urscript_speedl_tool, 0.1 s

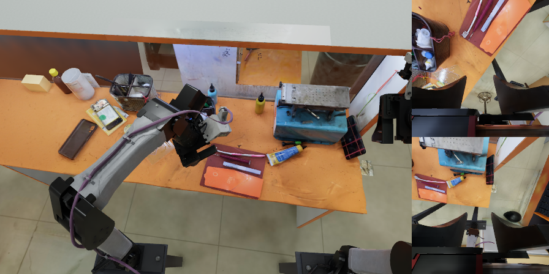R 377 535 261, 2 88 47, 100 -1 -4, 62. L -102 682 299, 27 96 11, 35 1 -94, 70. Camera 854, -8 89 46, 100 8 0

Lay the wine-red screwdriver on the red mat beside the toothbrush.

speedl(in_tool([0.000, 0.000, 0.000, 0.00, 0.00, 0.00]), a=5) # right
rq_move(77) # right
speedl(in_tool([-0.053, -0.033, -0.060, 0.15, 0.07, -0.20]), a=5) # left
rq_move(49) # left
